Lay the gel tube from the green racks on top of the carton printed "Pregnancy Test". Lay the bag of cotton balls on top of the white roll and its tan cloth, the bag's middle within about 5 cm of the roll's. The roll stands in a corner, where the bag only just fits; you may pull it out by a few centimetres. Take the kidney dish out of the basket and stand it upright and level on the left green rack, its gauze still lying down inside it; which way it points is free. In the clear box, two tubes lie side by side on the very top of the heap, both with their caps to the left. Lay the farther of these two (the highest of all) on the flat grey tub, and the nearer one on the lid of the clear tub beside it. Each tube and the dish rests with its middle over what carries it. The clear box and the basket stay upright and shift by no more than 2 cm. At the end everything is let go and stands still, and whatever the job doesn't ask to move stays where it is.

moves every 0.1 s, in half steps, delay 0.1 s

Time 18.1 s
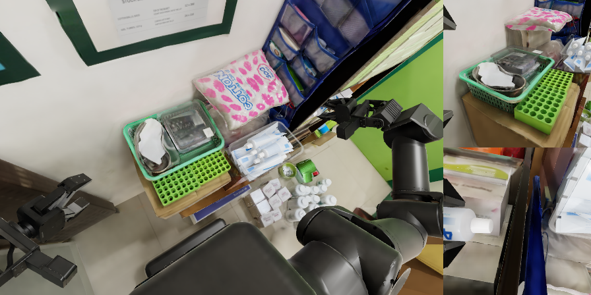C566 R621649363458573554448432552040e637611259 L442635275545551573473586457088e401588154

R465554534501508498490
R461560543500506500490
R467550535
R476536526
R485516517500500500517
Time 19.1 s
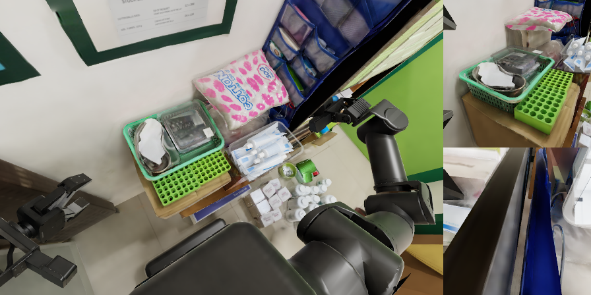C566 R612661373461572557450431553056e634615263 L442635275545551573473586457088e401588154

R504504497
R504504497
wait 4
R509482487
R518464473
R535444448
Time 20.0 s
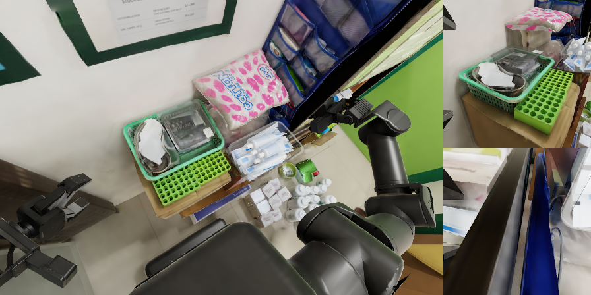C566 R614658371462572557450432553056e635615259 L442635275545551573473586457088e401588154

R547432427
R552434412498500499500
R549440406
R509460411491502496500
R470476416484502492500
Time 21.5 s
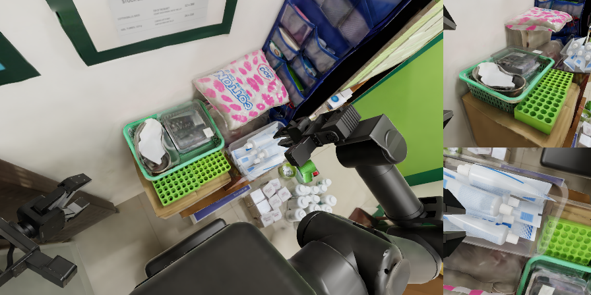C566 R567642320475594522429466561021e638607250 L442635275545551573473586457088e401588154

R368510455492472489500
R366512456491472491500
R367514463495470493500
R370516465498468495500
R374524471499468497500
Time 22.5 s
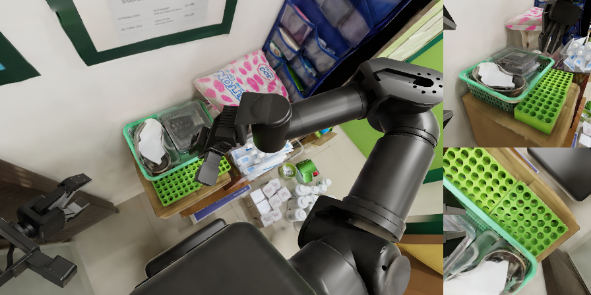C566 R499653307468595506407468518021e598568309 L442635275545551573473586457088e401588154

R416534490500478504500
R444524492501484503500
R471512495501492503500
R490504497
hold
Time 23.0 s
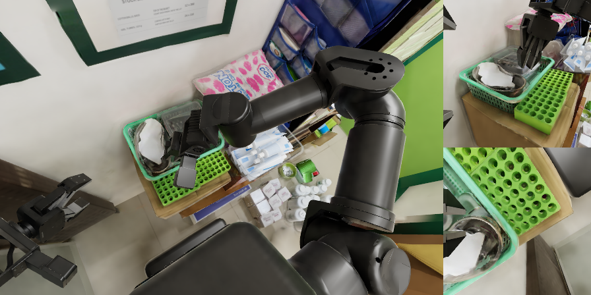C566 R486658305465594502407465506021e582569314 L442635275545551573473586457088e401588154

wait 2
R491522500
R484544501501498498500
R487552500
R488550501
R491544500
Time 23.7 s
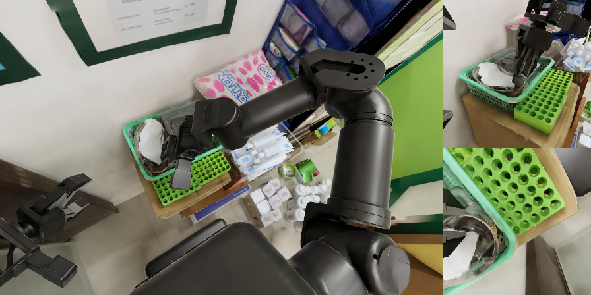C566 R483666306465594502407465505021e577572316 L442635275545551573473586457088e401588154

R492538498
R496524498499500497480
R500510500498500499480
R502504501498500499490
R503504499500500500492
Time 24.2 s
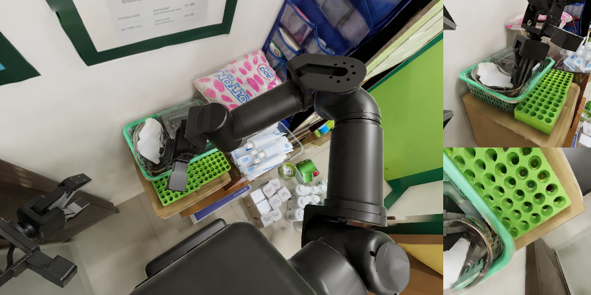C566 R481670306465594502406465505009e574575316 L442635275545551573473586457088e401588154

R503502499500500500492
R503502499500500500492
R503502499
R503502499
R503502499
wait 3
R504478500499496497492
R507452504499492497492
R502428505501486503492
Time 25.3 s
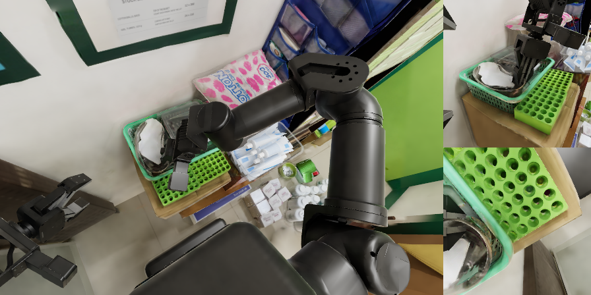C566 R484666305468595499405468501009e576572316 L442635275545551573473586457088e401588154

R495416506502482505492
R502436501503466504492
R507458499503452504492
R516478499503446504492
R518488500502446501492
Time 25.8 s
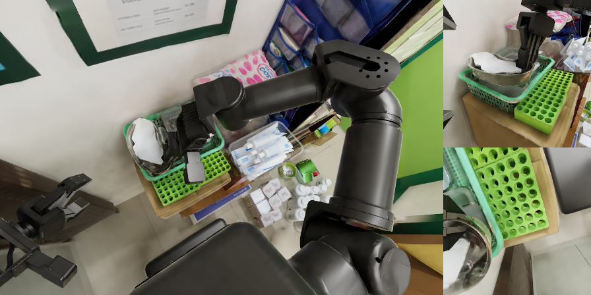C566 R486656303468594488411466469009e579568315 L442635275545551573473586457088e401588154

R517492497502446501492
R513492495501444503492
R512492493501444503492
R512492493501444503492
R512492490501444503492
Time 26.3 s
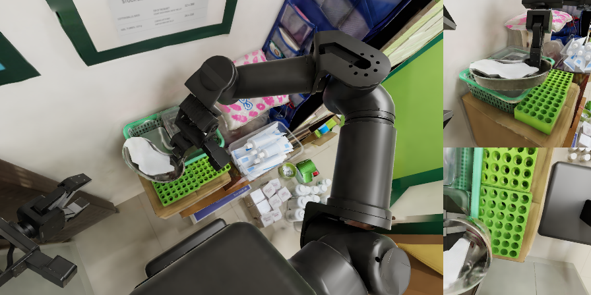C566 R494656300480594472443466425009e572568315 L442635275545551573473586457088e401588154

R512494490501444503492
R511496487499444502492
R512498486499444502492
R511506483499450502492
R511512483499456502492
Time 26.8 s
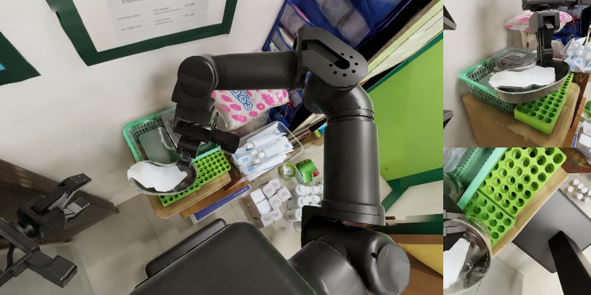C566 R500657298495594467481466408009e564571316 L442635275545551573473586457088e401588154

R511522483498464504492
R507526481498472504492e491504500
R503514486499486502492e492490498
hold
R495494502
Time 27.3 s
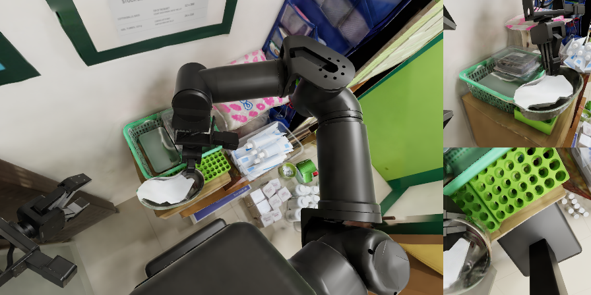C566 R502662295501594466500466406009e562574316 L442635275545551573473586457088e401588154

R493496501
R493496501
R496496500
R497496501
hold
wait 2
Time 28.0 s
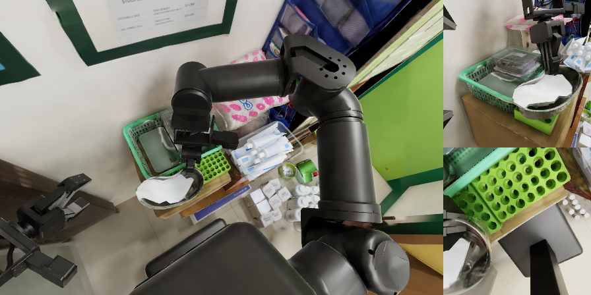C566 R502662295501594466500466406009e562574316 L442635275545551573473586457088e401588154

hold
R501516503499502502492
R501532503
R507540499
R505540498496502500492
R505534498e497502501
R505528498e494496499
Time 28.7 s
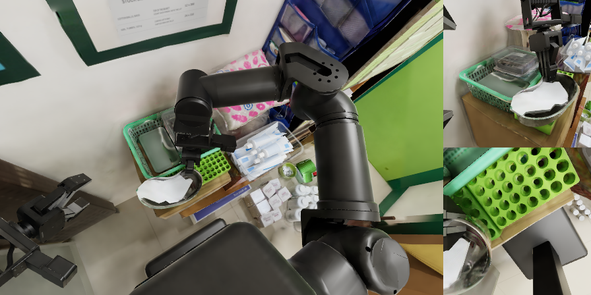C566 R501670296498593465499464407009e562577316 L442635275545551573473586457088e401588154

R507514499501498498514
R504506496501498498513
R504504496501500498511
R504504497
R504504500
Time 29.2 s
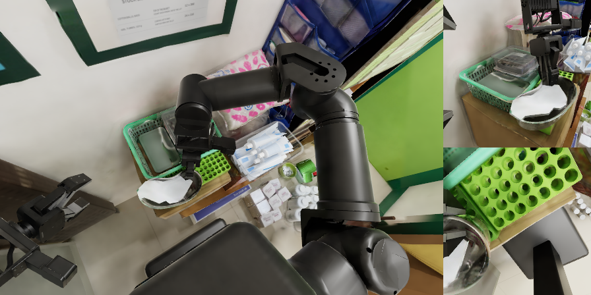C566 R501671295498594465499465406021e562576316 L442635275545551573473586457088e401588154

R504502500
R504502500
R504502500
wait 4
R500478509
R500456518
R505448522500514500522
R509450522504528497522
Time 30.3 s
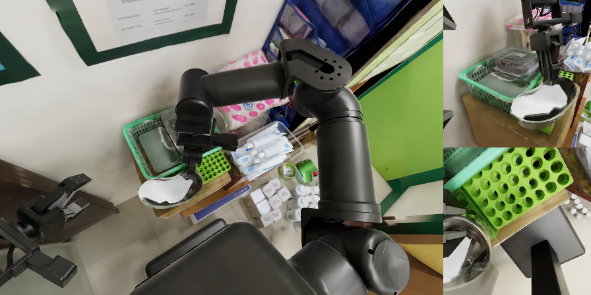C566 R503665297498593465496465407028e565573316 L442635275545551573473586457088e401588154

R523464520505548494515e547458494
R533476519506562492500e566458493
R546482520508570488500
R545482518508574488500
R545482513507574490500
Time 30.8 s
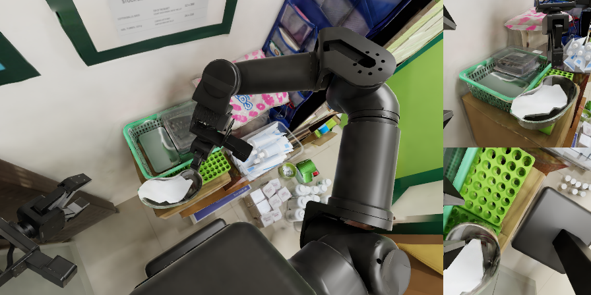C566 R510658301488596474443472423043e581566313 L442635275545551573473586457088e401588154

R546480511507572490500
R546480511507572490500
R544480511506572492500
R547480510504572491500
R546480511504572491500
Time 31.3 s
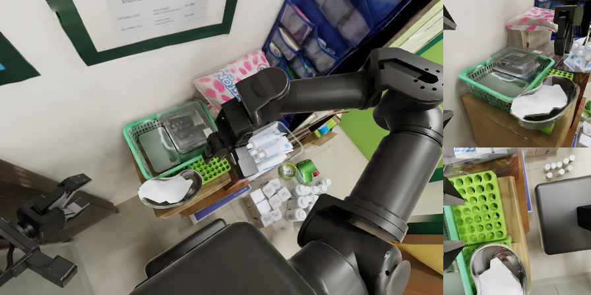C566 R522654305486599490404484476043e605567305 L442635275545551573472586457088e401588154

R547480517504572491500
R551480519504572491500
R556482523502572492500
R561484526502572492500
R573486538498572490500
